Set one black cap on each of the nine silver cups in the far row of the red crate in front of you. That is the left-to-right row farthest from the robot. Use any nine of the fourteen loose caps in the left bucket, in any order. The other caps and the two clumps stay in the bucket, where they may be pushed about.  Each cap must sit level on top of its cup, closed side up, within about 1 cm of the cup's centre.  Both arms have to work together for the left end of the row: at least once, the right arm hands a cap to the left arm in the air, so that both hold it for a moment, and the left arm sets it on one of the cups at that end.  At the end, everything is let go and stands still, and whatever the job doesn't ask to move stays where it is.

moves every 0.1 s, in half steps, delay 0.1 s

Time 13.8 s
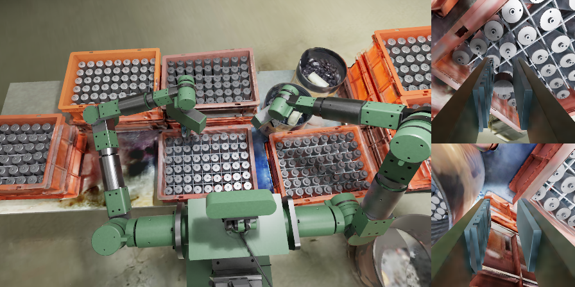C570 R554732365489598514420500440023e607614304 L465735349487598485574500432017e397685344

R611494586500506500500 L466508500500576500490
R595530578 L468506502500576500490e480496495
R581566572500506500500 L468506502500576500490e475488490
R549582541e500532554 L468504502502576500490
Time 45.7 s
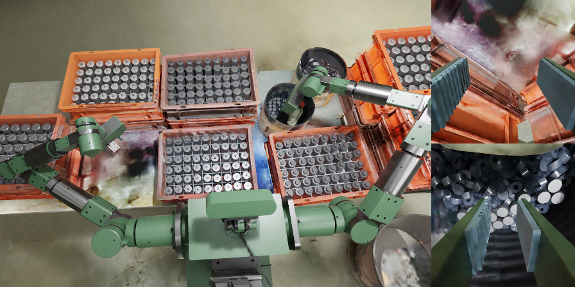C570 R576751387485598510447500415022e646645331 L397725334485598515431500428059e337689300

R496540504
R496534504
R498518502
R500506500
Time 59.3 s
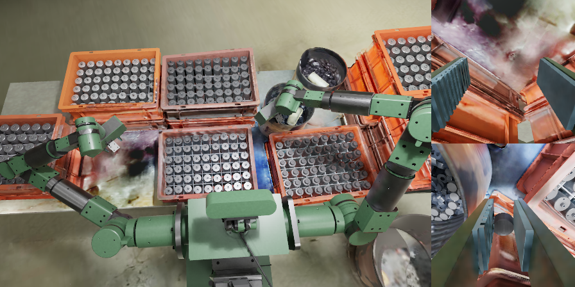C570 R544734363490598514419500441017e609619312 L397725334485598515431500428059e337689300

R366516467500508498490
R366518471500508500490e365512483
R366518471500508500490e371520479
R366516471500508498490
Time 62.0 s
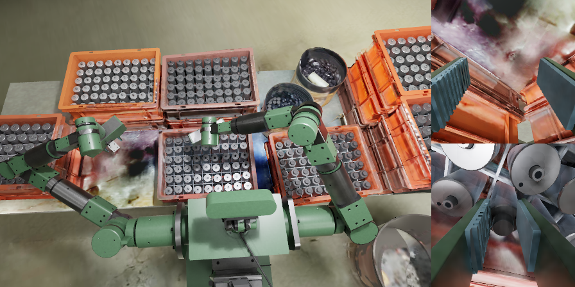C570 R487761353492598516412500453022e559640321 L397725334485598515431500428059e337689300

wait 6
R500482500
R500468498
R502442498e532482504
R502418496e542474503
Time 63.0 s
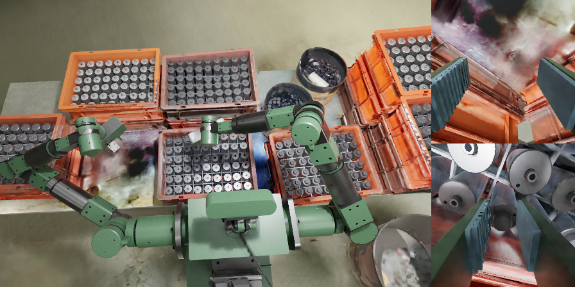C570 R488755351492599515412501452022e562638321 L397725334485598515431500428059e337689300

R520416499
R540424505
R581450517500502500500
R614474528500504502500
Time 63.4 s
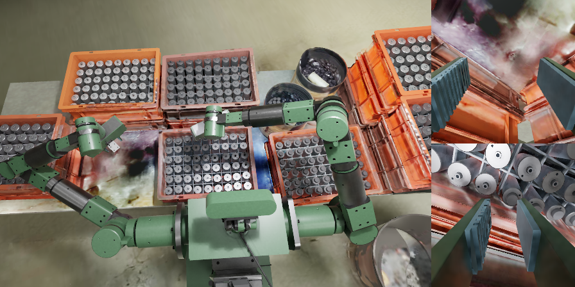C570 R497739353492598516412500453022e575631320 L397725334485598515431500428059e337689300

R630480531500506502500
R630480531
R630482533500504500500e594464472
R630482531500506500500e589466464
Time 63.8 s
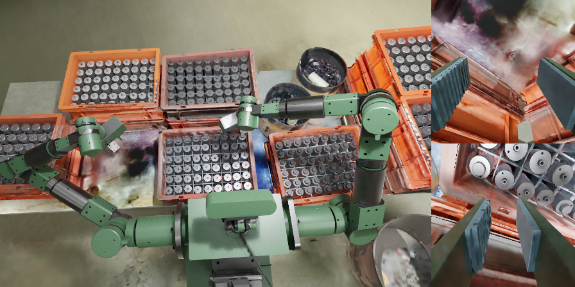C570 R526737359492599515411500455022e598624319 L397725334485598515431500428059e337689300

R630482533
R628484533500504500500
R623484546500506502500e590494480
R620486558e579500483
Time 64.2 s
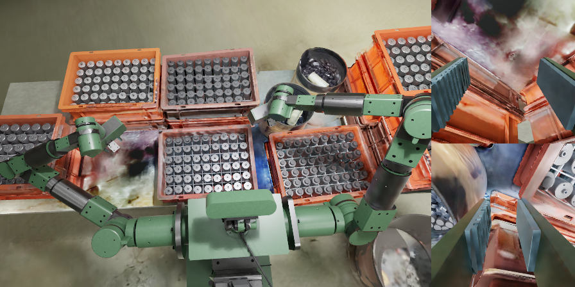C570 R553734366493599515410500457022e617621315 L397725334485598515431500428059e337689300

R609498575500506500500
R596506589500506500500
R568544589500506500500
R544580585
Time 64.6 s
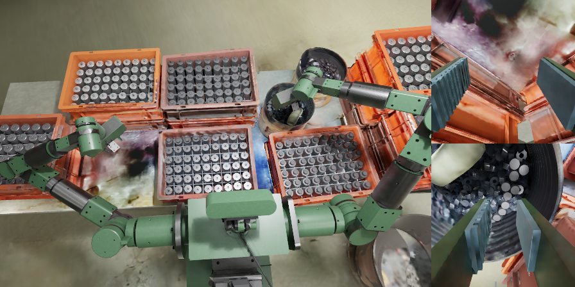C570 R573735385493598517408500461022e628625318 L397725334485598515431500428059e337689300

R526582562e480538555
R513570541498502500500e473528542
R504556524
R501548514
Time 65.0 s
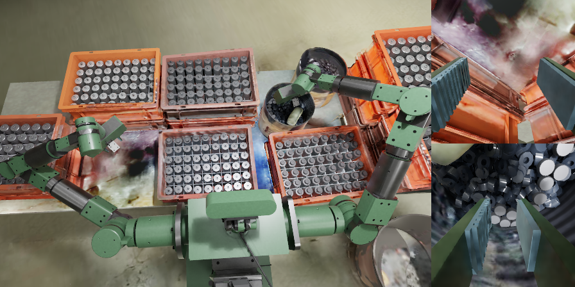C570 R577750395493598516407500462022e626633328 L397725334485598515431500428059e337689300

R499540508
R498534504
R498518502
R500504500
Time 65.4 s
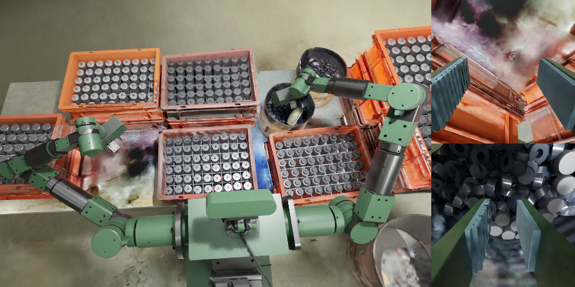C570 R576757396493598516408500462022e624636332 L397725334485598515431500428059e337689300

hold
hold
R500512504
R500522506
R500528504
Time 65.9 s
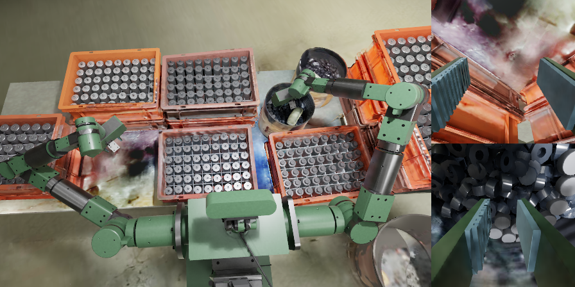C570 R576760397493598516408500462022e623637334 L397725334485598515431500428059e337689300

R498528506
R498520506
R498510506
R495504508
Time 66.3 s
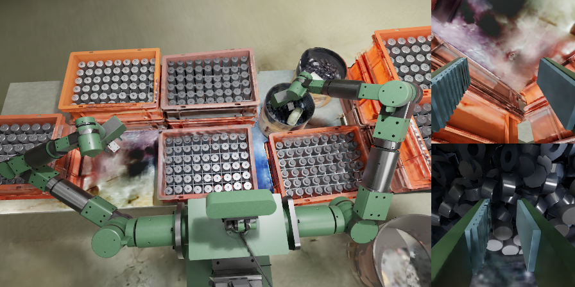C570 R576764398493598516408500462022e622639336 L397725334485598515431500428059e337689300

R493502512
R495500508
hold
hold
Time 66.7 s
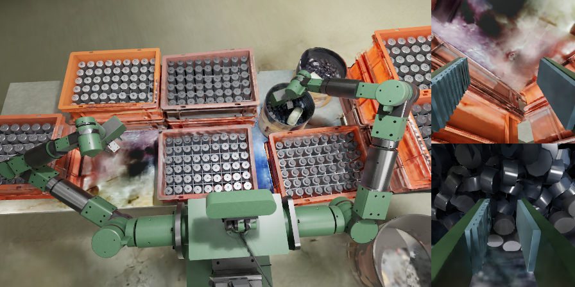C570 R575764400493598516407500462022e621640337 L397725334485598515431500428059e337689300

hold
R500502498500500500477
R500502500500500500477
R500500500500500500483
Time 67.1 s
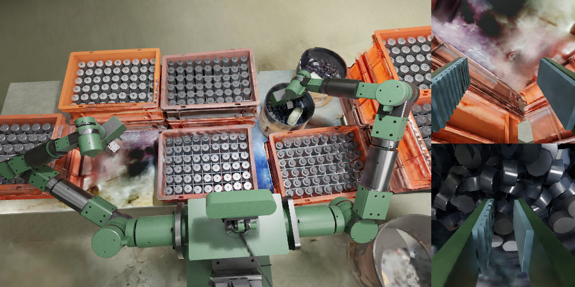C570 R575764400493598516407500462017e621640337 L397725334485598515431500428059e337689300

R500500500500502500483
R500500500500500500483
R500484498
R502468494
R501450488
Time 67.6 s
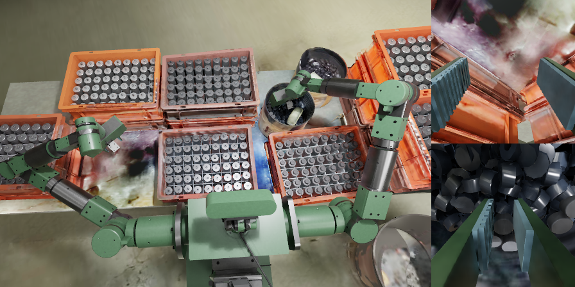C570 R575762399494599516407500462017e622638335 L397725334485598515431500428059e337689300

R501436482
R499418460
R496402442502498500490e507432422
R481402429502496500490e498430414
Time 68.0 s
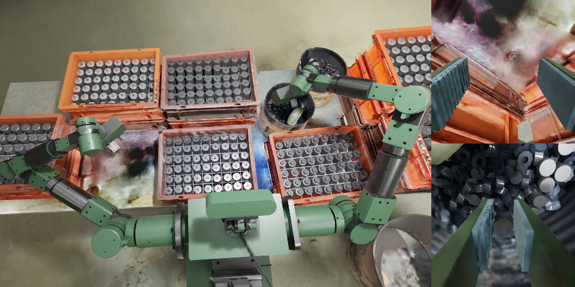C570 R575745390493598516408500462017e624630325 L397725334485598515431500428059e337689300

R467408420502496500490
R437444416500496500490
R414478412500496500490
R395502425e406468460
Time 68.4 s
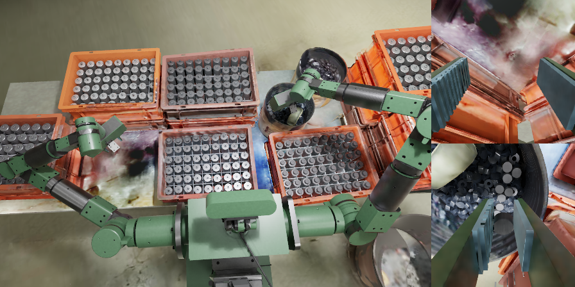C570 R562733372493599515409500459017e617619311 L397725334485598515431500428059e337689300

R386510438502494500490e388476468
R379516450502494498490
R376516460500496498490
R374518464500494500490
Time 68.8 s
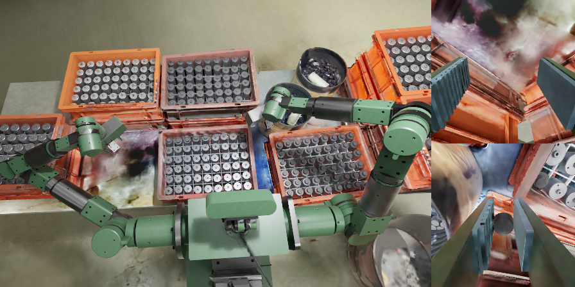C570 R536735361492598516410500456017e596616306 L397725334485598515431500428059e337689300

R372520465
R376520466500496500490e392524491
R376520468e396530489
R403532478500496498490
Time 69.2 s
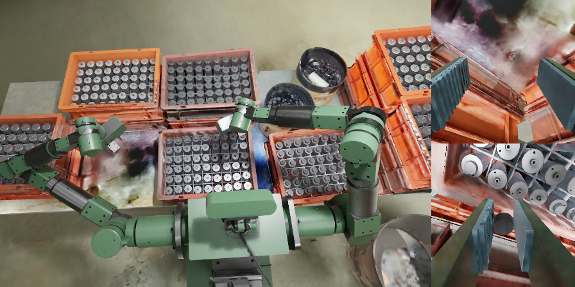C570 R509738354491598516411500454017e576621305 L397725334485598515431500428059e337689300

R433546484
R464558492
R484564499e476532532
R494558502e487530537
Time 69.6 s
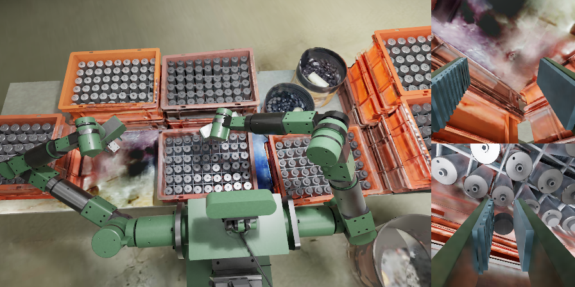C570 R499749353492598517412501453017e564627307 L397725334485598515431500428059e337689300

R498552502
R500536500
R500520500
R500508500e511508521
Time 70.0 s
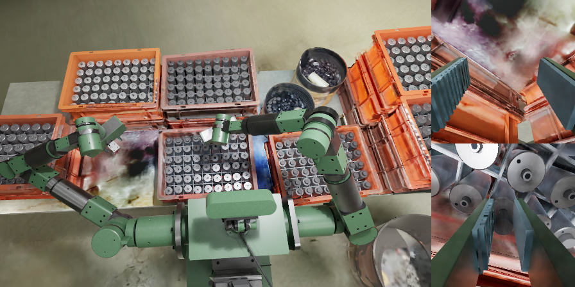C570 R499757353492598516412500452017e562631312 L397725334485598515431500428059e337689300

Re513504519
hold
hold
hold
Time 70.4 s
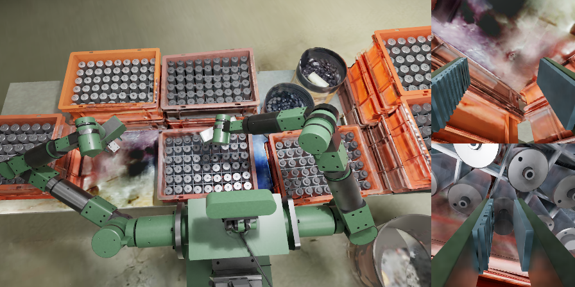C570 R499757353492598516412500453017e563632314 L397725334485598515431500428059e337689300

R500506500
R500514498
R500516498e509512523
R502516500e514514529
R502510498498500500514
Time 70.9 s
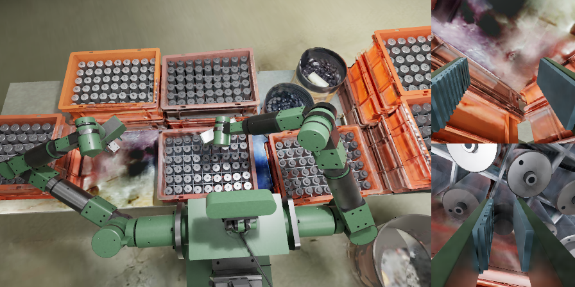C570 R499761353492598516412501453017e563633316 L397725334485598515431500428059e337689300

R500502500500500500506
hold
hold
hold
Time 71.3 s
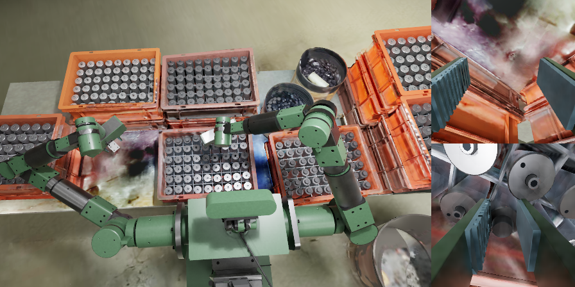C570 R499761353492598516412500453022e564634318 L397725334485598515431500428059e337689300

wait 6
R500484498
R500466496
R502438496e540480501
R502418496e550472497
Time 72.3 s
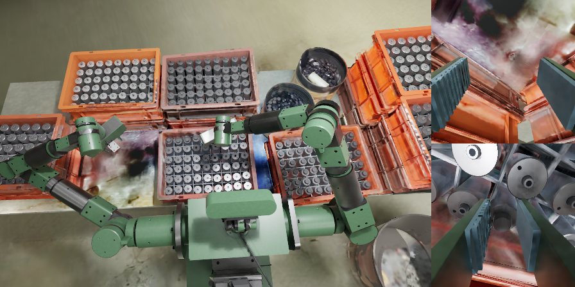C570 R500755351493599515412501452022e568631317 L397725334485598515431500428059e337689300

R522416503
R544422509
R583448522502498502500
R616472532
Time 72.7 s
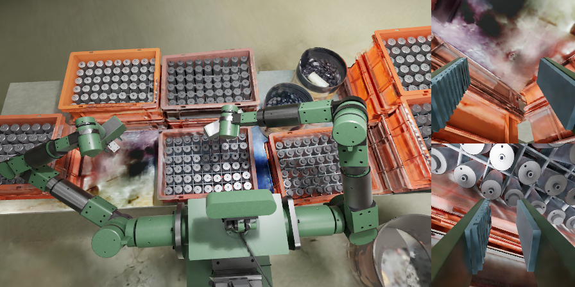C570 R509739353491598516413500452022e583625315 L397725334485598515431500428059e337689300

R628478539502498502500
R630478537502496504500e606470477
R630478539502496504500e602474471
R630480541
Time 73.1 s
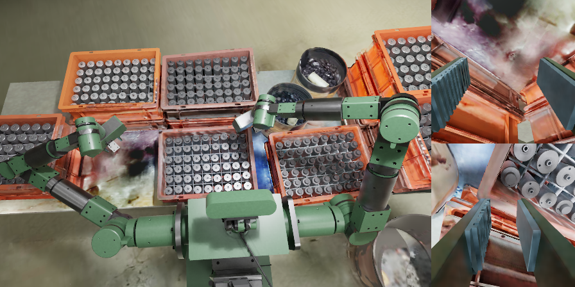C570 R538735361490598517414500448022e606620313 L397725334485598515431500428059e337689300

R625482550504498502500
R620482560
R609494575502498502500e578518505
R598504589e561524516
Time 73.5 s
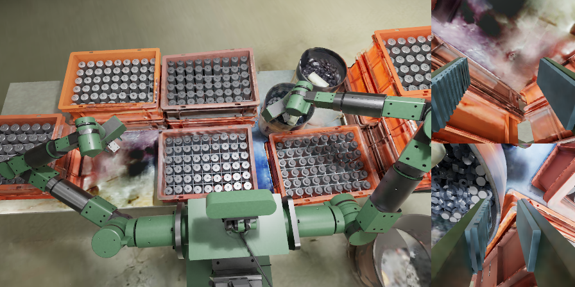C570 R564732374488597519416501446022e625622314 L397725334485598515431500428059e337689300

R566542591502498502500
R536578591502496502500
R516582567
R501572548502498502500e475534550
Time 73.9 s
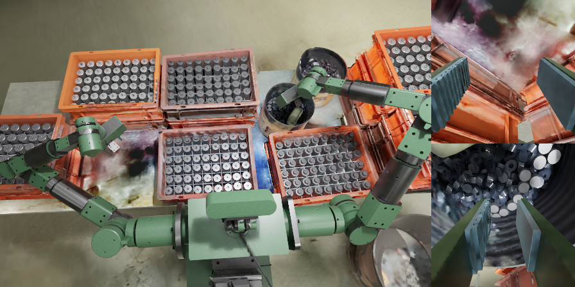C570 R574744392487597520417500445022e630629323 L397725334485598515431500428059e337689300

R496560528e472522534
R497548514
R497538510
R495534508
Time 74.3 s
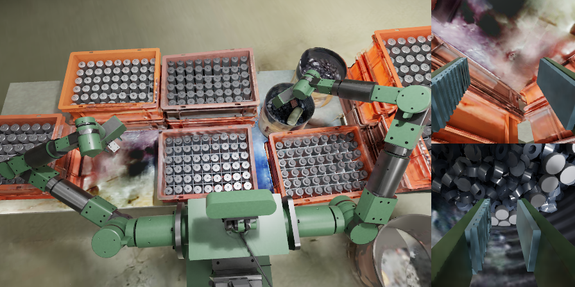C570 R573755396486597520417500444022e626634330 L397725334485598515431500428059e337689300

R496518504
R500504500
hold
hold
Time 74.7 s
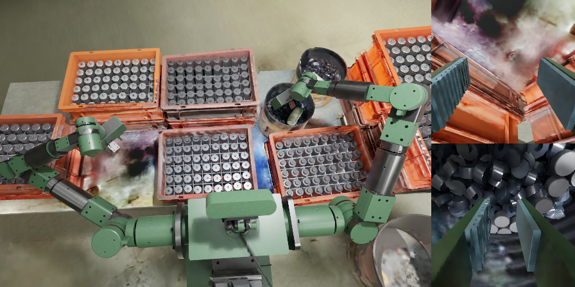C570 R572758397486597520417500443022e625636332 L397725334485598515431500428059e337689300

R498512504
R496522506
R496526506
R495526508
R498520506
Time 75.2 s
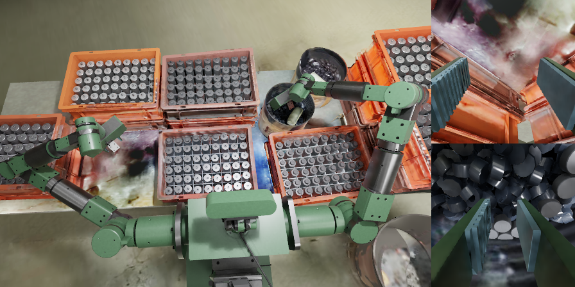C570 R571762399486597521417500444022e623638334 L397725334485598515431500428059e337689300

R498512504
R493504510
R489500511
R492500505
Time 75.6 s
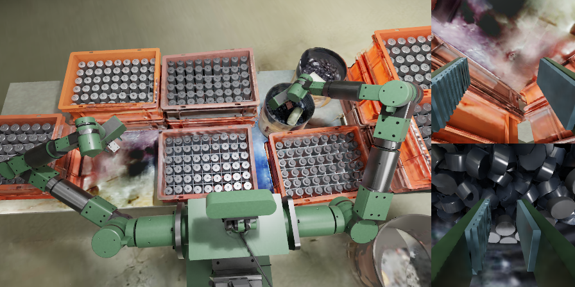C570 R571764401486597521417500444022e622639336 L397725334485598515431500428059e337689300

hold
hold
hold
R500502500500500500477
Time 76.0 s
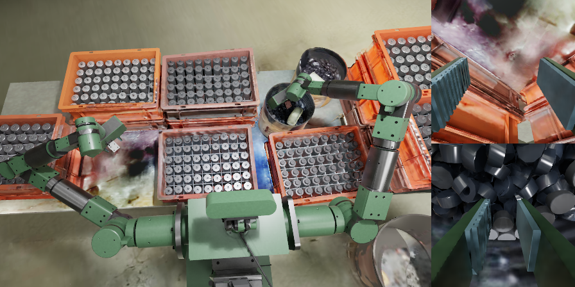C570 R570764401486597521417500444022e622640336 L397725334485598515431500428059e337689300

R500500500500500500477
R500500500500500500484
R500500500500500500484
R500500500500500500484
R502484498
R504468494
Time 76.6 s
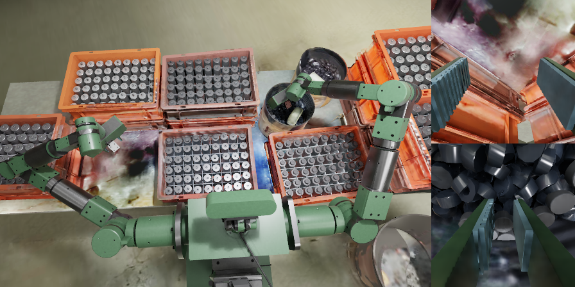C570 R570763400486597520417500444017e622639335 L397725334485598515431500428059e337689300

R507450484
R508436476
R509414455500502500490
R510398437500504500490e516430413
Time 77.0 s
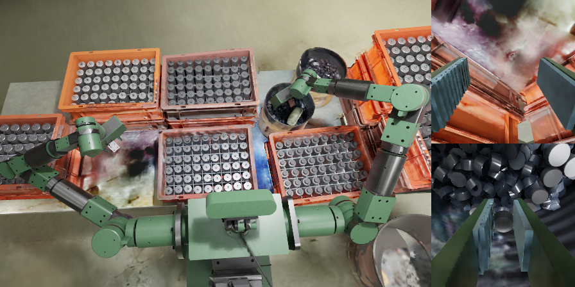C570 R572750394487597520417500444017e625631326 L397725334485598515431500428059e337689300

R493400421500506500490e498426404
R476410410
R440450410502502500490
R410486414502504500490
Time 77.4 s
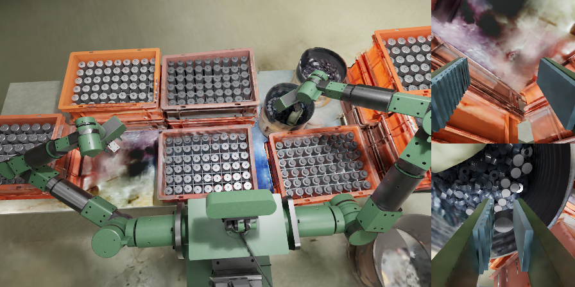C570 R566732376487597521415500448017e621619310 L397725334485598515431500428059e337689300

R391506427e387466458
R384514438500502498490e372478465
R377520450500504498490
R372522459500502498490
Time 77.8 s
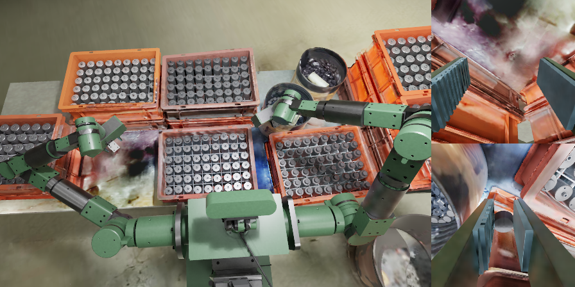C570 R541735362488597521413500450017e599614302 L397725334485598515431500428059e337689300

R372522461500502500490
R372524461500502500490e381520478
R400536469500502498490e399524485
R425548477
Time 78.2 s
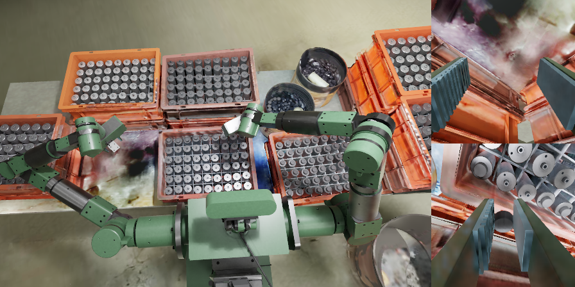C570 R514740355487597522412499452017e577618300 L397725334485598515431500428059e337689300

R458556491
R482564499
R494562502
R498556502e480524529
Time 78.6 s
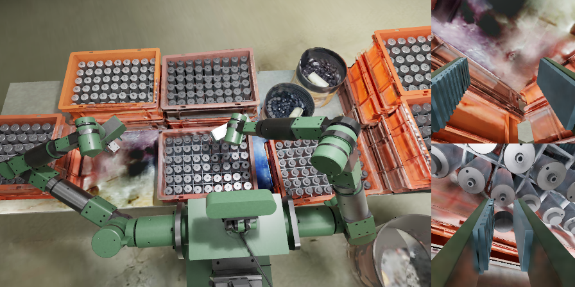C570 R508752354488597522412500452017e566623302 L397725334485598515431500428059e337689300

R500536500e496518528
R500520498
R500508500
hold
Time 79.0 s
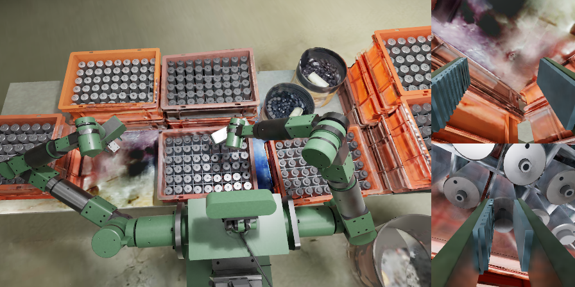C570 R508757354488597521412500452017e564626305 L397725334485598515431500428059e337689300

hold
hold
R500508502
R502514502
R502514502
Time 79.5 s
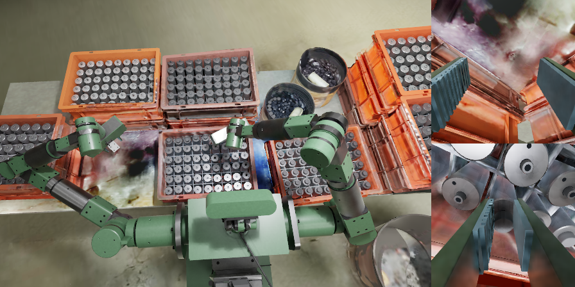C570 R508759354488597522412500452017e563626306 L397725334485598515431500428059e337689300

R500514504
R500508502500502500514e509506521
R500502500500502500506e513502517
hold
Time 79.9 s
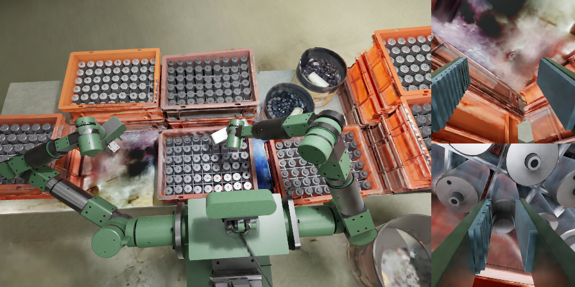C570 R509761355488597522412500453025e563627308 L397725334485598515431500428059e337689300

hold
hold
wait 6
R500482498
R502466498
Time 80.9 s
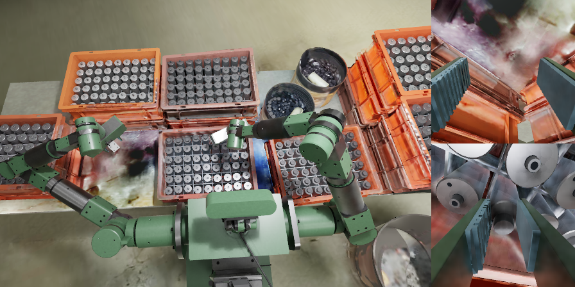C570 R509760354489597521412500453022e565626308 L397725334485598515431500428059e337689300

R502438498
R502414494
R524414502500494500500e580468501
R545424511500490500500e596472510
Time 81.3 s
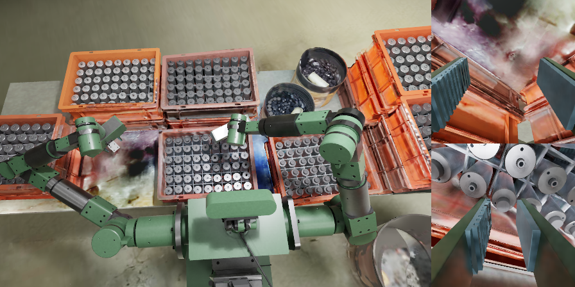C570 R510744354488597521413500451022e577621307 L397725334485598515431500428059e337689300

R586448526500482502500
R620470532500472500500
R630474539498472500500
R630476539498472502500e640502511
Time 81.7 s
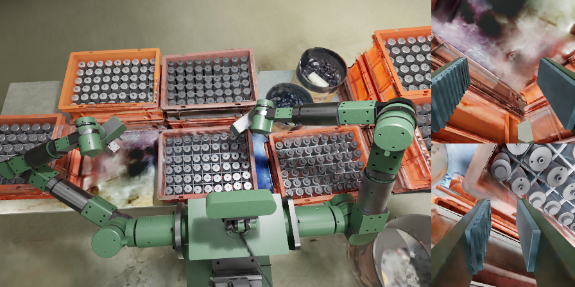C570 R533736360485597518424501435022e603619311 L397725334485598515431500428059e337689300

R629478547498472502500e636512505
R627480553498472500500
R618486570498472500500
R611492584498472502500
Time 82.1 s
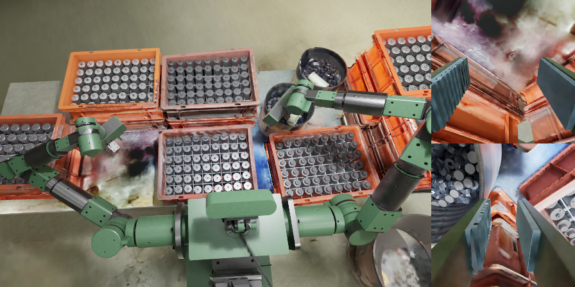C570 R560732371483598513442501418022e629624316 L397725334485598515431500428059e337689300

R584534586500470502500e561558546
R561574582500468500500e526562562
R530582554498474498500
R508578533498482500500
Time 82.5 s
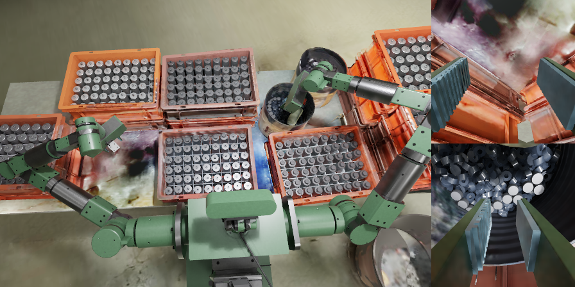C570 R575743388481598509462501408022e640636325 L397725334485598515431500428059e337689300

R497564518498492500500
R495552508
R494542504
R494534502e479504513
